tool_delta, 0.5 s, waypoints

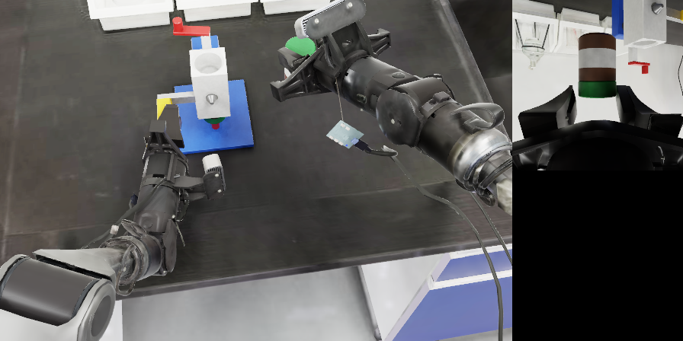R 61 554 535, -47 40 78, -86 0 -52, 40. L -128 694 528, 7 -2 100, -1 -100 -2, 19. Camera 819, 0 85 53, 100 0 0

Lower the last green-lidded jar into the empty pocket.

R500500500500500500460 L498500500499500501488
